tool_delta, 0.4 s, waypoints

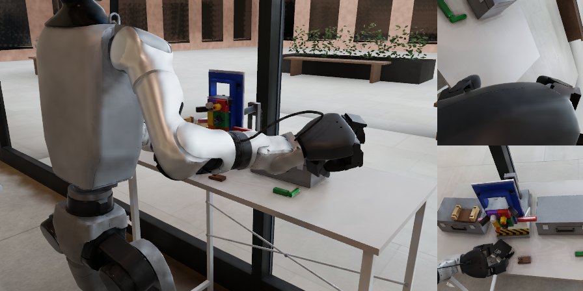R 235 231 676, 49 60 63, 70 -71 13, 75, tips -29 42 129, -32 129 127, -56 47 56. L -73 366 973, 66 71 25, 48 -15 -86, 62, tips 14 41 127, 14 113 132, 44 34 51. Camera 381, 0 30 95, 100 0 0

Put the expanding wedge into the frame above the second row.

R500500500500500500505t500500500i500500500 L499500501501500500511t500498500i501503500
